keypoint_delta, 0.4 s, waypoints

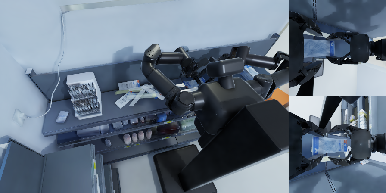R 462 885 829, -57 81 -16, -27 0 96, 76. L 436 883 819, 53 83 15, 27 0 -96, 103. Camera 1027, 0 80 60, 100 0 0

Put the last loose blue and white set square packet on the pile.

R555456513496501515504500487 L475428496503500498499499506
